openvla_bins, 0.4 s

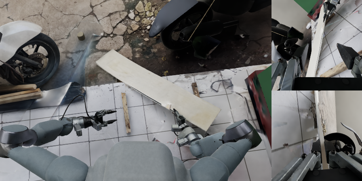R 250 128 1426, -36 -71 61, -5 -64 -77, 8. L -121 152 1305, 94 -17 30, 1 88 47, 60. Camera 1502, -1 -32 -95

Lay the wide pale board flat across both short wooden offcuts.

163 136 113 122 115 112 0 153 121 136 128 128 128 150
